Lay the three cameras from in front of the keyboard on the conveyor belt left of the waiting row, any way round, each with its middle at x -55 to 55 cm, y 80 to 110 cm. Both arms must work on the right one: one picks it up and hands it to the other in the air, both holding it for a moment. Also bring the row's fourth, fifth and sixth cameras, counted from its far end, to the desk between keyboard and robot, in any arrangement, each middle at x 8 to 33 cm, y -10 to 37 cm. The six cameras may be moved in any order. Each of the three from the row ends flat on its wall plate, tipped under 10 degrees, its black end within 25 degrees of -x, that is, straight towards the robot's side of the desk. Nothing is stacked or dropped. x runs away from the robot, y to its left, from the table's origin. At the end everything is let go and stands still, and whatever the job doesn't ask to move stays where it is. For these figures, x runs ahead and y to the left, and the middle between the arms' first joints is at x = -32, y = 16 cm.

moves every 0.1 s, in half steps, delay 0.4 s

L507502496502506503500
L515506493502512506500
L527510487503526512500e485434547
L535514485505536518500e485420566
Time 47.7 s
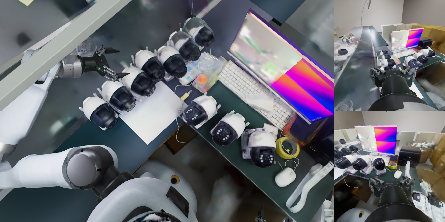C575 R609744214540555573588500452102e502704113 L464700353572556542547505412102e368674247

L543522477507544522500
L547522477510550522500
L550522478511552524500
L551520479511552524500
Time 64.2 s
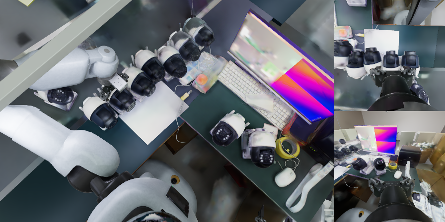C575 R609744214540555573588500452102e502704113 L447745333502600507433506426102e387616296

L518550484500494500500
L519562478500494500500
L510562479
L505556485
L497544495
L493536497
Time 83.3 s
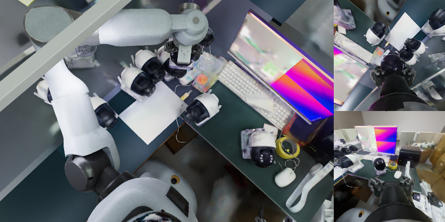C575 R609744214540555573588500452102e502704113 L514713366509597524401507508100e429621330

L413508620500468500490e519496504
L413510624500468500490
L416526621501466502490
L416540618501466502490
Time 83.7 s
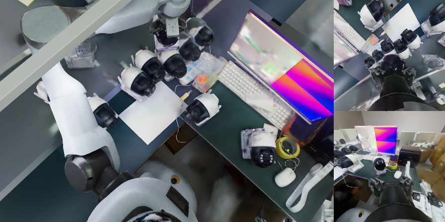C575 R609744214540555573588500452102e502704113 L499713390503597525401507486100e426623330

L423566606501470502490
L428582599503470501490
L443606574501474502490
L453618563501476502490
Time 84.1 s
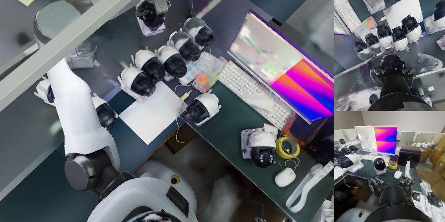C575 R609744214540555573588500452102e502704113 L484717412498597525406506466100e432625333

L464610547501480502490
L466594543504484502490
L477572531503490501490
L485562517503494501490
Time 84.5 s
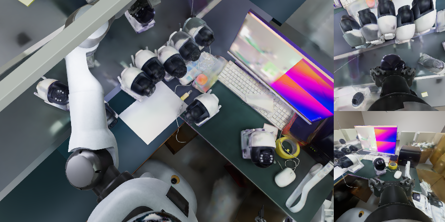C575 R609744214540555573588500452102e502704113 L473736429493597524414506449100e445637338

L494552506
L503552493
L518548476
L526542467
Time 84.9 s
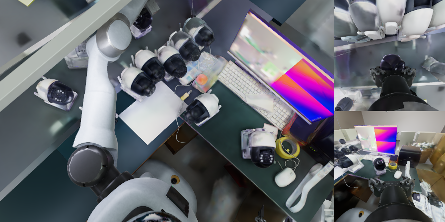C575 R609744214540555573588500452102e502704113 L469755435491597523419506442100e455653340

L526538462
L521534465
L517530470
L512526478e510494501
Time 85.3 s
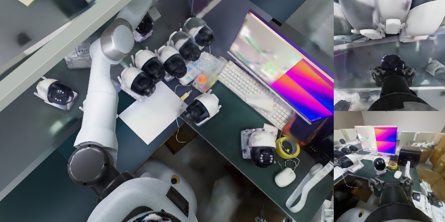C575 R609744214540555573588500452102e502704113 L470764433490596525420507440100e456657340

L505514490498500501514e512496500
L498504497
L496504498
L498506497
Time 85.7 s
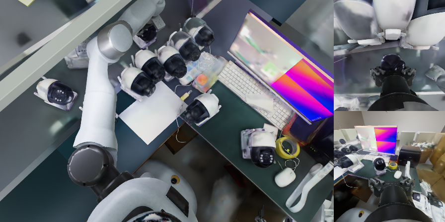C575 R609744214540555573588500452102e502704113 L475770427491597524420507440100e455655340

L498506497
L498506497
L499504498
hold
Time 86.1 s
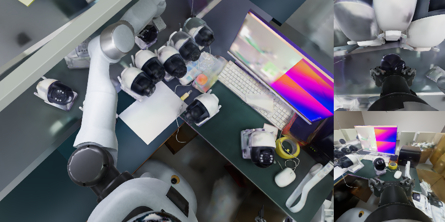C575 R609744214540555573588500452102e502704113 L475771427490597524420507440101e456655340

hold
hold
hold
R500504504505500508500 L501484497
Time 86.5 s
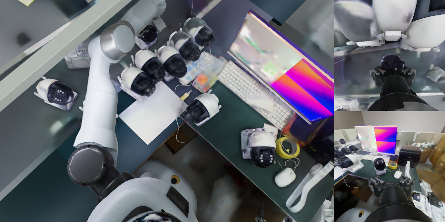C575 R609744214540555573588500452102e502705113 L475771427490597524420506440101e456655340

R500510507510502515500 L503470493
R504518514520502528500e537504488 L507440493
R503522519528502539500e551504484 L508424490
R505532516528504544500 L509404492502500499500
R505530518530504547500 L507396488503502501500
R506530520533504548500e550514496 L511412455514498510500
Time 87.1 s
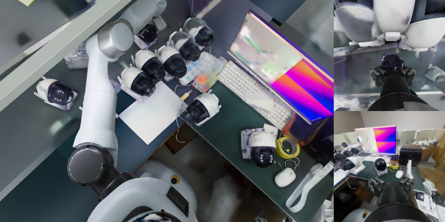C575 R608745216536554576587511452102e504706113 L475767426490597524420506440101e455651340

R507530519532504546500e555504489 L518434420522494519500
R502538515529502548500 L533466370524496527500
R502532518531502549500 L530476355532494532500
R506530520533504548500e548514505 L525490342523492525500
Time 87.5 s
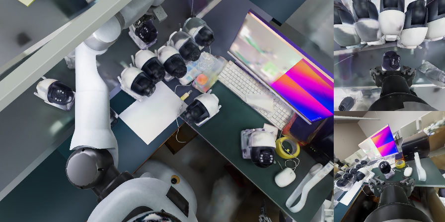C575 R607749221521544587576548457102e512710113 L475748424487595527421507439101e448638339

R505532523530504547500e556504498 L511496343516492518500
R502538525530502547500 L492506353502488499500
R501538531531502549500 L482516353486486483500
R503540538529502545500e561518518 L456510376478482469500e448414448
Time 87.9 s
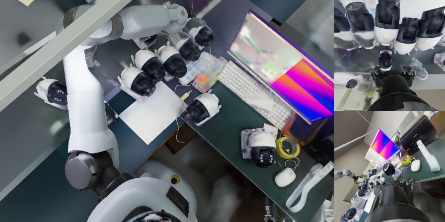C575 R607753225511530595557576469102e520713113 L478740407468584544425506434101e445625335

R503542546527502542500e563520521 L446520378468482461500
R504542554522502534500 L456530398467484459500
R501542561514500526500 L473526420471490462500
R505526556509500513500e537522531 L482516450480494472500e420502471
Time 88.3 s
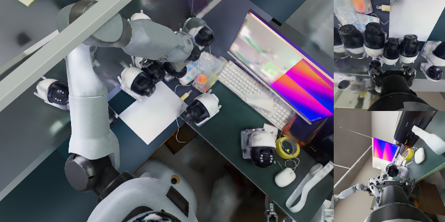C575 R607758233507507600523597492102e532716116 L478742375466585540433507427101e451610328

R503518546e540506515 L487510468486496483500e463492479
R501510523 L495500489496498493500
R498504508
L504498500
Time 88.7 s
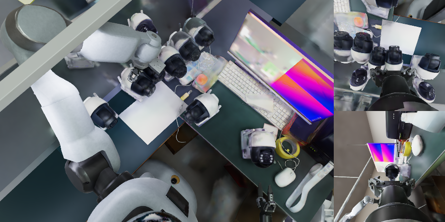C575 R607765243508494600501600506102e540722122 L470746356488598517442507419101e424609322

L506498501
L506498501
L504498502
hold
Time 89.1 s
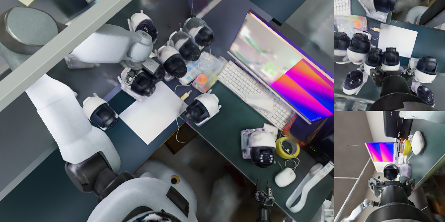C575 R607767248508494600500600506102e545722123 L468747353492599513444506417101e420608320

hold
R499500517 L508514497499502498500
R499502532 L515530493
R497498554e527506516 L514552489498504501500
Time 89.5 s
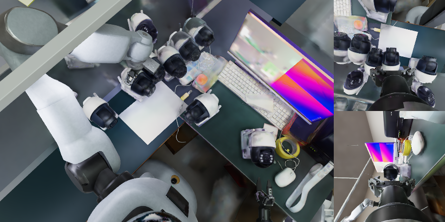C575 R607767248508494600500600506102e545722124 L469746353492599513444506418101e420608320

R498498570e537508521 L514564489e540526533
R496496576 L506560491e540522529
R501492575 L500550496
R503492560e532508524 L493538500
R501494547e540498515 L488532500
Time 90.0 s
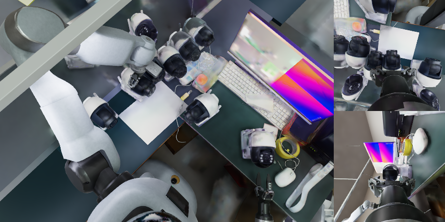C575 R608767255509494599500600506102e547724126 L472753352493599513442507419101e423612323

R497500535 L487528499e519502507
R498498534 L487526491e523498507
R502496532 L486524493
R501496531e530496509 L488528489
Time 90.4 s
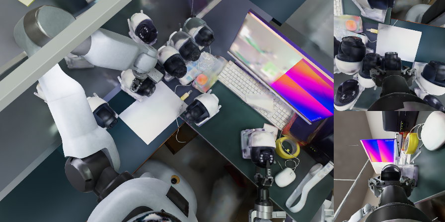C575 R609766268509494599500600506102e553727132 L472763351493599513442506419101e428616328

R499498517501500502460e527492502 L491520489498500501460
R496502505500498500460 L491508494498500501460e508498502
R497502499500500500460 L493504497500500500460e507496500
R497502499500500500460 L493502497501500502460
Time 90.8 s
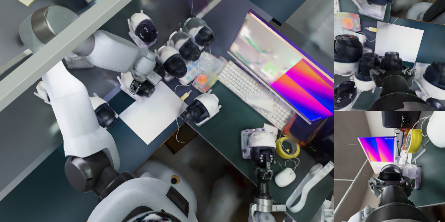C575 R609766274508494600501600506102e556727135 L471767350493599513442507419101e430617329

R497502499500500500460 L493502497499500503460
R497502499500500500460 L493502497
R497490499 L493492497
R497478499 L493482497
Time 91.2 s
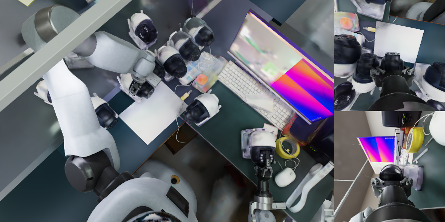C575 R609765276508494599500600506090e559726135 L470769349494599513442507419100e432617329

R498456501 L497466499
R503434501e523470469 L508454505
R503430501e528468470 L507442503e502448470
R497442502 L504434500e503442465
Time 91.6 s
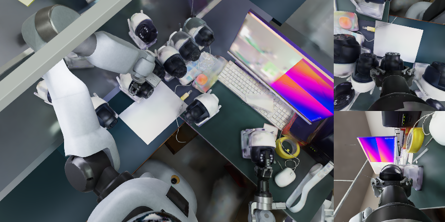C575 R609765276508495600500600506090e559726134 L469768349492599513442506419100e432616329

R492468503 L502446503
R499478503 L502462503
R506486501e514490496 L503480501
R506486501e514490496 L505490504
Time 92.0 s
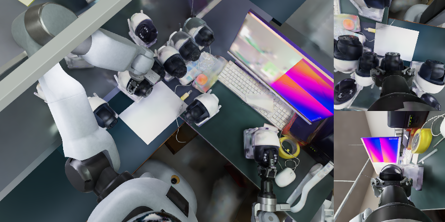C575 R609757276509495600500600505090e562722130 L469759348492599512442505419100e431610325

R501484502 L505496504
R504484502 L505496504
R504486502 L505496504
R503492501 L505496504
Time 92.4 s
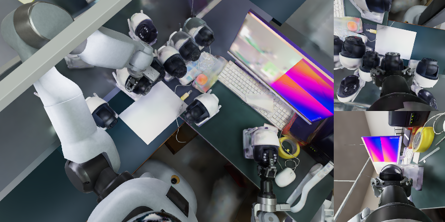C575 R608756276508495600500600505090e563720128 L469753348492599512442505419100e430604321

R500494500 L505496504
L504496502
L504498502
hold
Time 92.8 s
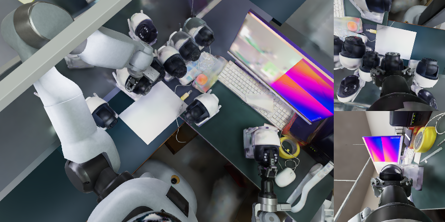C575 R608754276508494600500600506090e564720128 L469753348492599512442505419100e430604321

hold
hold
hold
R500484500 L498484501
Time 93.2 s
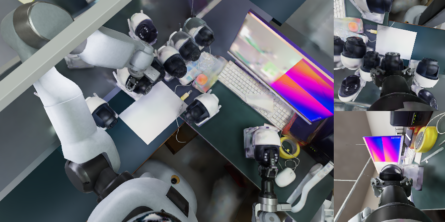C575 R608753276508494599500600506090e564720128 L469753348493599513442506419100e430604321

R500466500 L498466501
R495438492 L500430500
R491418487 L501404497
R483406478 L512380497502504499490
R477406472 L520370494502508499490
R471412466 L547376484501520497490
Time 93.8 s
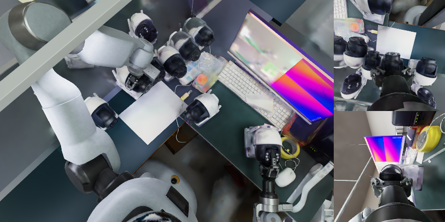C575 R608749276508494599500600506090e565717126 L469748348492599513442506419100e429600317

R467414464 L569386477501530497490
R469414463 L595414463500544500490
R469414463 L611438458500552500490
R470416465 L619470452500558500490e534500516
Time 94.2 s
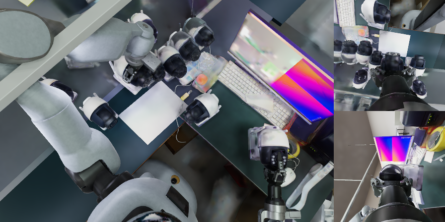C575 R606731272509494599500600506090e566708117 L472724347493599513438506422100e427589304

R468418466 L617486453500558500490e540508529
R476438473 L617498449499558498490
R482454479 L616498454500560500490
R492480488 L615498457500560500490
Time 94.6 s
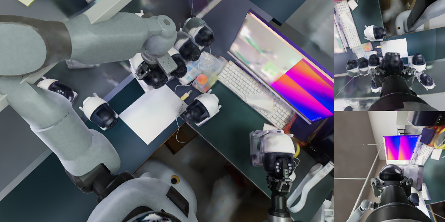C575 R601714264509493599500600507090e565694107 L491708340498599515417506445100e432582298

R497494495 L615498457500558500490e566510525
R501504497 L616498459501558497490e565516527
R502504499 L617498456499558498490
R502504499 L620496457499558498490
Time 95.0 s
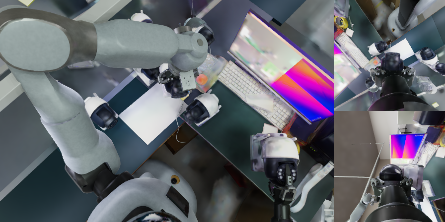C575 R596702260508493599500600507090e562685101 L512707329504599514401506484100e443583302

R502504499 L621496458501558497490
L625496458501558497490
L627496454500558500490e579540528
L622514457501552497490e581558538
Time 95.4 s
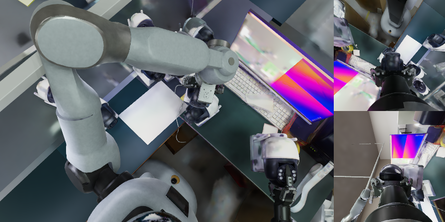C575 R596701259508493599500600507090e561684100 L534708320509599510404506527100e457585306

L617534461500546496490
L580576470499532498490
L551606484499518498490e562588546
L517628496498506501490e544600557
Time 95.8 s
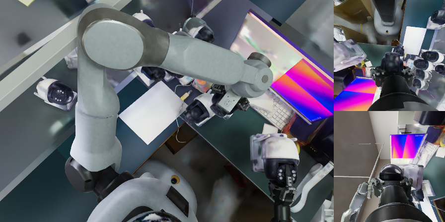C575 R596701259508494599500600506090e561684100 L557708312513599506424506564100e474591309

L504634495
L500614500
L497598502e523576528
L500574504e513570527
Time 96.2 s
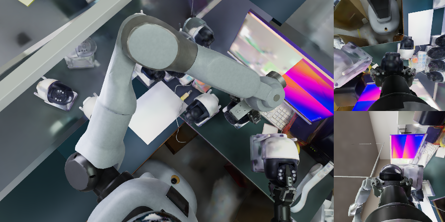C575 R596702259508494599500600506090e561684100 L571725308515599503439507579100e488605315

L500562500
L498550497
L488550493
L473542484e491540520
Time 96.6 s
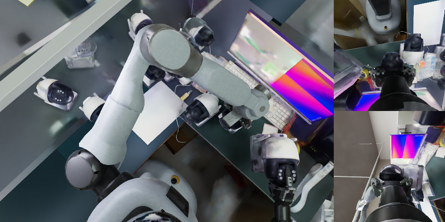C575 R596702259508494599500600506090e561684100 L571748307515599502439507579100e495620322

L462532474e482538524
L461526468
L462526467
L463528472
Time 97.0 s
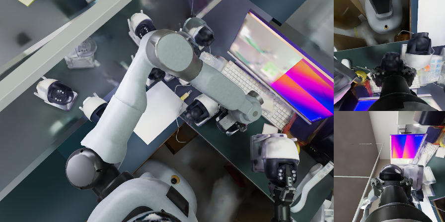C575 R596702259508494599500600506090e561684100 L570759306515599503438507578100e496628324

L465530475
L471526481e491530513
L477522486e490530514
L487510491500500500514
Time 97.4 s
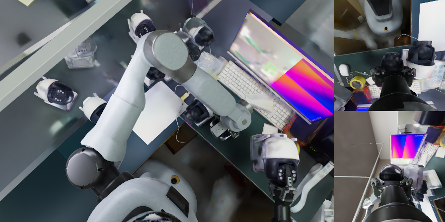C575 R596702259508494599500600506090e561684100 L563765300515599503438508578100e494633327

L493504497
L496500500
L496500500
L496502500
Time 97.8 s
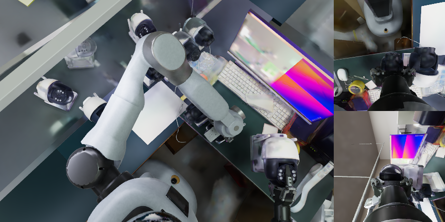C575 R596702259508494599500600506090e561684100 L559769297515599503438508578100e493637329

L496502500
L497502502
L497502502
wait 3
L494488499
L492474495
L494448494
L497430492
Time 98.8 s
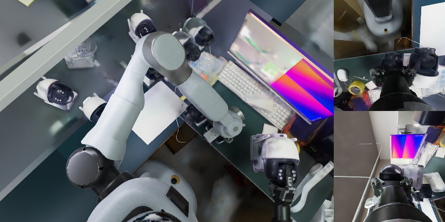C575 R596702259508494599500600506090e561684100 L558769297515599503439508579102e493637329

L501404494
L503390493
L509374492499488498500e462446496
L511370488497476499500e469450492
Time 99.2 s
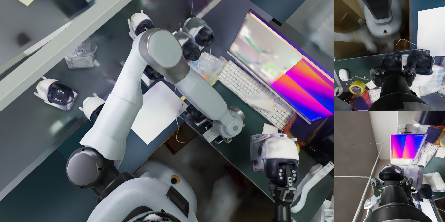C575 R596702259508494599500600506090e561684100 L556763296514599503438507578102e490633329

L518368484494464499500
L519368485496454500500
L520368487497450499500
L522366486497450499500
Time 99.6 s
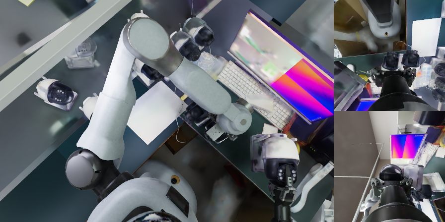C575 R596702259508494599500600506090e561684100 L555741295513599503433506574102e483622329

R489500509 L520368487496450500500e491424453
R478500521 L522368486496450498500e490418444
R452496543 L520380494499454498500
R435494558 L516398492497460499500
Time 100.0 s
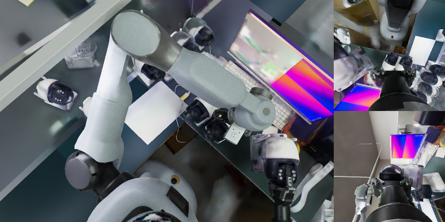C575 R596702259508494599500600506090e561685100 L556716290509600503413507548102e480611324

R419490571 L515426493499474498500e495452456
R415488576 L514446496499484498500e494452454
R412486578 L508474502502490499500
R414486577 L508490505
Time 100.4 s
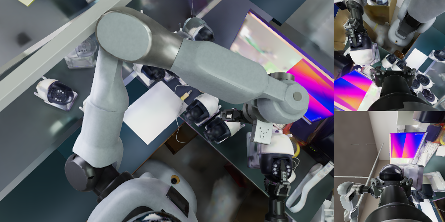C575 R591703264509495599500600505090e563688103 L559692286506600502401506516102e478599315

R419486571 L504498500
R423486566 L504496500e497478476
R441488549e469568555 L504496500e495474470
R459488536e474548541 L505494504
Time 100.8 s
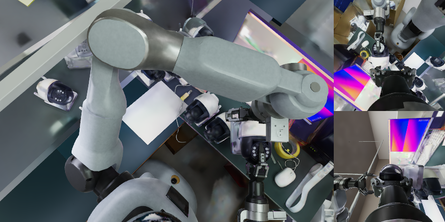C575 R576703279509496600501600504090e565702112 L561683285506600502400506505102e478592309

R480492517
R493494507
R498496501
R498496501
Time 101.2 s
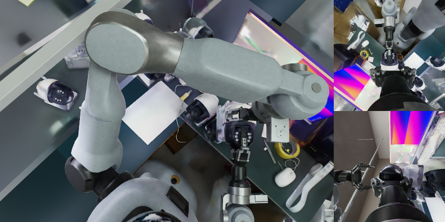C575 R563703290508495600500600505090e560717123 L561683285506600503400506505102e478589306

hold
hold
hold
hold
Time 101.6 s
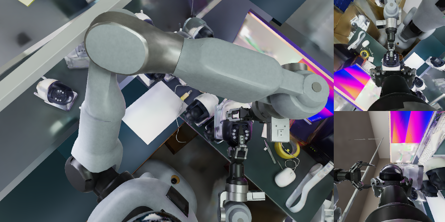C575 R562702292508494599500600506090e559720125 L561683285506600502400506505102e478589306

hold
L500512488
L500524478
L496544467
L492560462
L491564470
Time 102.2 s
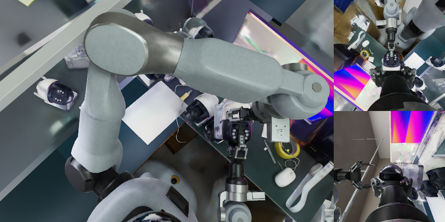C575 R562702292508494599500600506090e559720125 L561683285507600503400507505102e478589306

L491560482
L493548493
L493540497
L496534500
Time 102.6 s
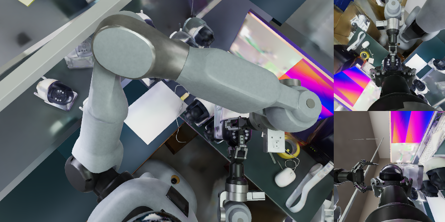C575 R562702292508494599500600506090e559720125 L562691280507600503400507504102e481590305

L496534500
L496532500
L498530501
L498518501500500500460e504518517
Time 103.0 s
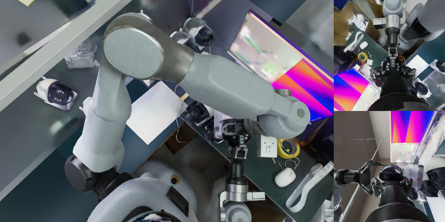C575 R562702292508494599500600506090e559720125 L561700278507600502400507505102e484592307

L497508499500500500460e500514514
L499502498499500498460
L499502498500502500460
L501504497500502500460
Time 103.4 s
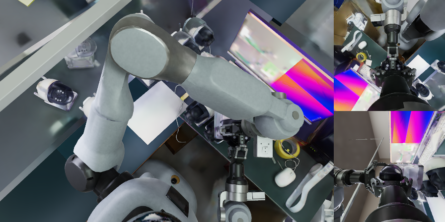C575 R562702292508494599500600506090e559720125 L561705279507600503400506505101e485594308

L502502499
hold
hold
hold
